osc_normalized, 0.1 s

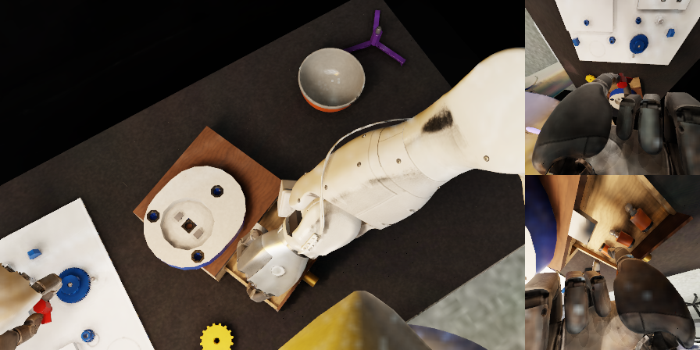R 317 -27 53, 23 10 -97, 14 -99 -7, 28, tips -43 -76 195, -40 -113 198, -22 -78 99, -2 -81 93, 16 -87 81. L 413 275 200, 0 0 -100, 71 -70 0, 15, tips -40 83 188, -40 112 194, -20 79 100, 0 81 94, 18 85 83. Camera 222 31 955, 26 -15 -95, -50 -86 0

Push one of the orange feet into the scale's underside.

[0.000, 0.000, -0.008, 0.000, 0.000, 0.000, 0.44, 0.000, 0.000, 0.000, 0.000, 0.000, 0.000, 0.000, 0.000, 0.000, 0.000, 0.000, 0.000, 0.000, 0.000, 0.000, 0.000, 0.000, 0.000, 0.000, 0.000, 0.000, 1.00, 0.000, 0.000, 0.000, 0.000, 0.000, 0.000, 0.000, 0.000, 0.000, 0.000, 0.000, 0.000, 0.000, 0.000, 0.000]
